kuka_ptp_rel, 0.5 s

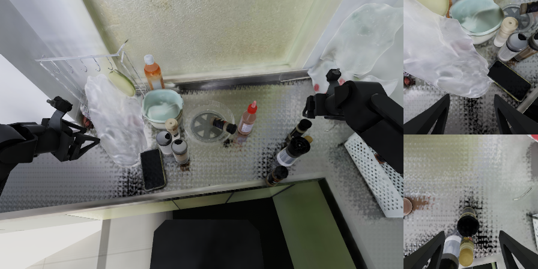R joints -23 43 34 -91 -48 -30 70, 567 -350 157, 34 -3 -94, -9 -100 0, 69. L joints -9 -40 11 102 47 -35 -59, 461 341 201, 53 -37 -77, -57 -82 0, 56. Torso joints 0. Base. Camera 218 25 639, 49 0 -87, 0 -100 0

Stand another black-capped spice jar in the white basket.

R: PTP_REL {A1 0.00, A2 -1.44, A3 0.71, A4 1.49, A5 0.38, A6 -0.02, A7 -1.19}
R: GRIP(69.9)
L: GRIP(55.8)
